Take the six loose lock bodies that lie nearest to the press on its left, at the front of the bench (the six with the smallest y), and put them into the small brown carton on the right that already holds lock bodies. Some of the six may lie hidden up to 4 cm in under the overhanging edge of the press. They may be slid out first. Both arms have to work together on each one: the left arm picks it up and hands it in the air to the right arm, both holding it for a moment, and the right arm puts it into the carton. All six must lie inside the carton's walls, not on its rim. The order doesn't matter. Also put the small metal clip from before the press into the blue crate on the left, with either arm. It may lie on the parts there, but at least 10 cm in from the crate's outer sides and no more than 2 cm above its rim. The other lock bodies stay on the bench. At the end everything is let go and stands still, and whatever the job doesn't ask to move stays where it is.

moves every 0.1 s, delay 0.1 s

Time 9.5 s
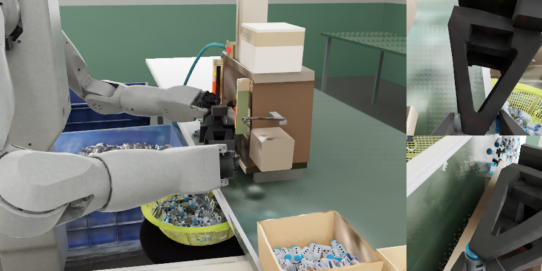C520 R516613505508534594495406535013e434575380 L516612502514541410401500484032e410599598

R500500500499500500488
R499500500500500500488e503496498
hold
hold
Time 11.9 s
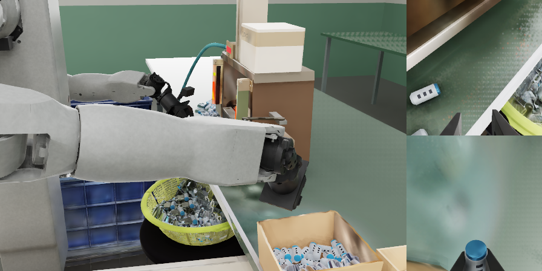C520 R550606432533575557542434562013e432546361 L494616573567558454445497417023e353596620

R531498439491513505490 L481519564504479506500e468496496
R527497453493510503490 L490519533502488504500
R521497469495507502490e510508509 L499516507500496502500
R511500487498504502490e507508507 L505509499
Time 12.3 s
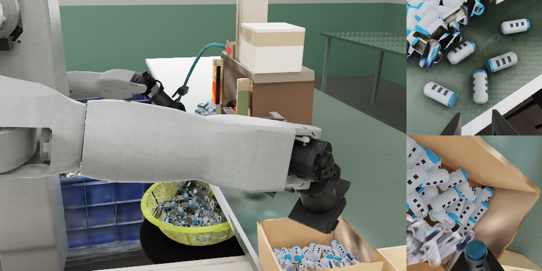C520 R560606408536584541556445562013e435544362 L489622596572564474466501406023e342595620

R504503499 L507504499e507498505
R498509502 L505502501e506495509
R498506504 L503500500
R499503502 L502499503
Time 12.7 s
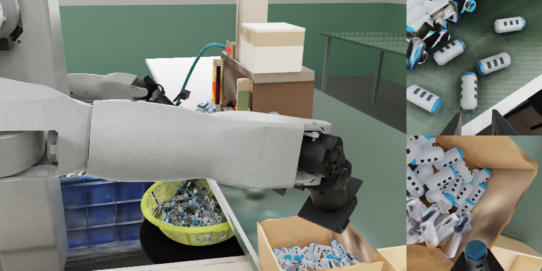C520 R564604405537585538559447561013e437546364 L490625593571565473466498406023e343595620

R499503501 L502499502
R499503501
R499503501
R499502501
R499502501
hold
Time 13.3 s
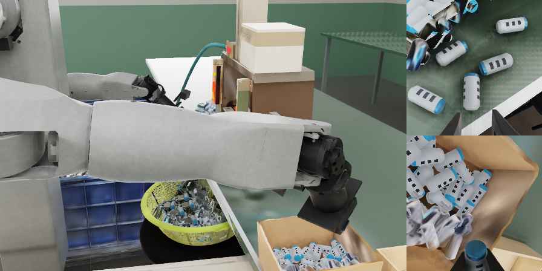C520 R563604405537585538559447561013e437546364 L491625593572565474466499406023e344595620

hold
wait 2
R500504500 L502502500
R500508501 L504503499
R500520500 L509506498
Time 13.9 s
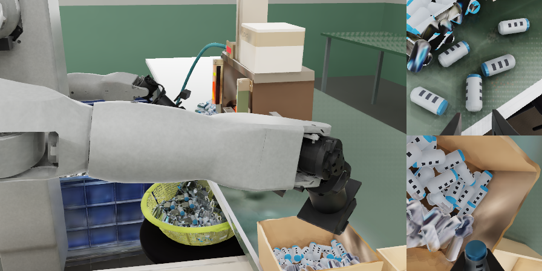C520 R563604405537585538559447561013e437546364 L491625594572565474467499406023e344595620

R500530500 L511509496e512500503
R498533500 L511509497e512499505
R498528501 L509506497
R500516500 L506502500
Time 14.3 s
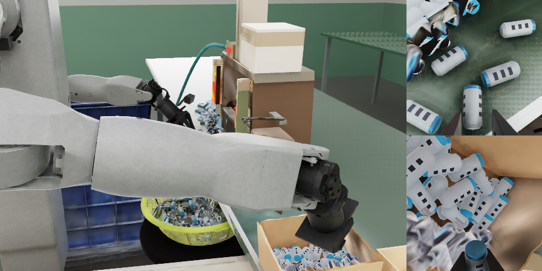C520 R563615406537585539559447561013e437550366 L495629592571565474466499406023e348595621

R501507499 L504500500
R501501499499500499521 L501500499500500500477
R501500499499500499521 L500501499500500500477e502494508
R501499498500500500517 L500501499500500501488e502493509
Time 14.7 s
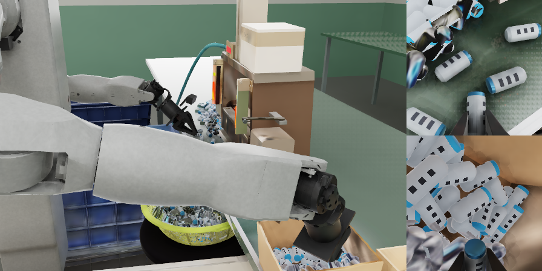C520 R563619406536585539559447561023e438551367 L496629593572564474467500406013e349595621

R500499498 L500500500500501501488
R499486497 L500499501500500500488
R498474497
R497465501 L497492499
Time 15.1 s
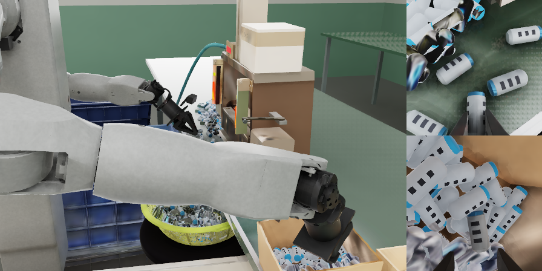C520 R562618406535585539560448561032e437551367 L497629593572564474467500406012e350593624

R499457501501500498500 L496485499e498489512
R491467518504496496500 L497478496499501500490e500487515
R482482534507492495500 L497475493500503500490
R471496552510488494500 L503482471497506499490
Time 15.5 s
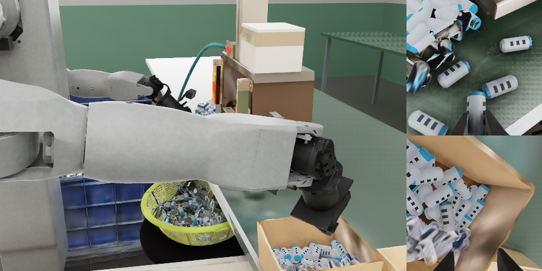C520 R560603411538582543555443561032e435546363 L495623592572565473466498406012e350591626

R463508558510486495500 L510487449494509498490
R459510565511485496500 L516489433491512497490
R461507564511486495500 L519489428490513497490e534513489
R462504563511486494500 L521488431491512496490e538512487
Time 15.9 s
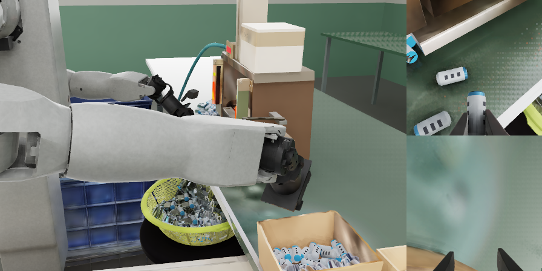C520 R548603435535571562539429559032e430546360 L498620571568561459454491412012e357594624

R462505564512485495500e494519505 L523487434491512496490
R462505564512485495500e496524508 L523488434491512496490
R460508568513486495500 L524488431491512496490
R459508570512485496500 L521489431491512496490
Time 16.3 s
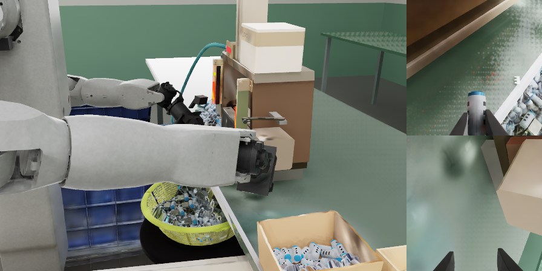C520 R537603455529558576522419554032e428550361 L504618547561554442440483422013e370599618

R461507569512485495500 L520490433491511497490
R469504564511488495500 L519491442492510497490
R473505560510489497500 L518491448493509497490
R483506543506493498500 L514492461495507498490
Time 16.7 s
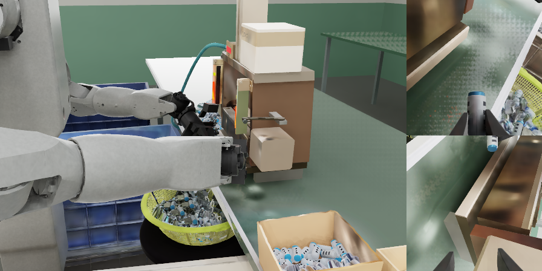C520 R522606481517543588506410543032e429561367 L510616520552544426428477435013e384604607

R492504531504497499500 L511493470496505498490
R498503517 L506496482497503498490
R501501510 L504498490
R503500505 L502500497
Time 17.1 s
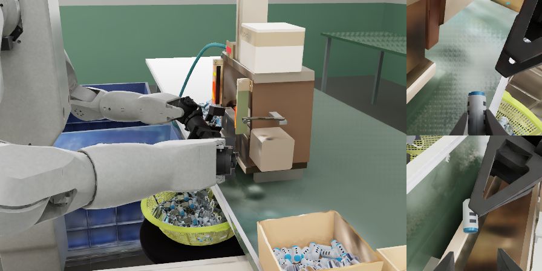C520 R516609497510538592502407538032e431570374 L514614506546537420422474443013e393605599

R502500502e506494499
Re505493498
R503496500
R505494498
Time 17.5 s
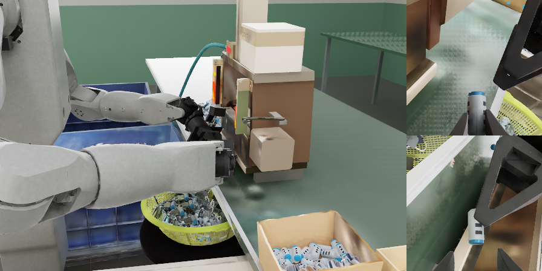C520 R515611498510538592502408538032e432569374 L514614506546538420422475443013e393605599

R503495499
hold
hold
hold
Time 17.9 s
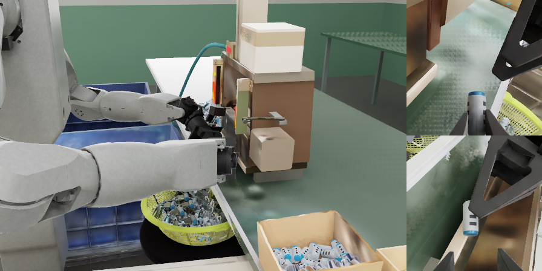C520 R517609497511538592502408538032e432569374 L515614506546537420422475443013e393605599

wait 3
R500502502
R500504505
R501507510
R502510514
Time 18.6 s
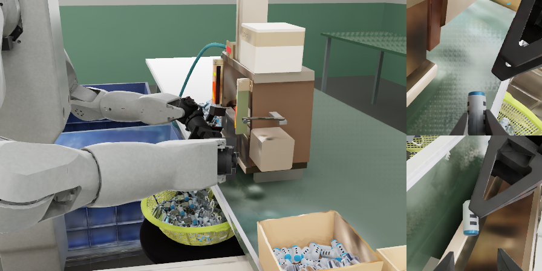C520 R517609497511538592502408538032e432569374 L515614506546537420422475443013e393605599

R501509517
R500508516
R501506511e507502506
R502505508e507499504
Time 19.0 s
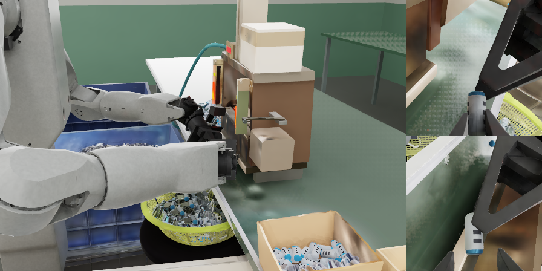C520 R517613503511538592502407537032e434572378 L515614506546537420422475443013e393605599

R503500505
R504498502
R502499502500500499468
R500501503500500500468
